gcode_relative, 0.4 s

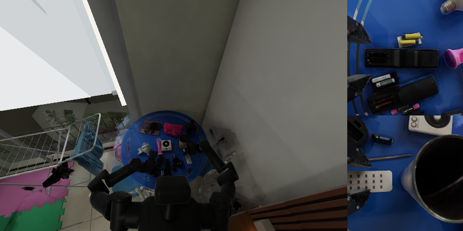R 491 -136 74, 24 11 -97, 26 -96 -5, 39. L 317 137 74, 14 -7 -99, -13 -99 5, 57. Camera -54 -2 1260, 65 0 -76, 2 -100 2

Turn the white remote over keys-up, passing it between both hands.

T1 G91 G1 X1.5 Y-2.9 Z-4.1 A-1.7 B-0.2 C-0.1 S0.0
T2 G91 G1 X-0.5 Y0.9 Z-3.0 A2.1 B0.1 C0.1 S55.6
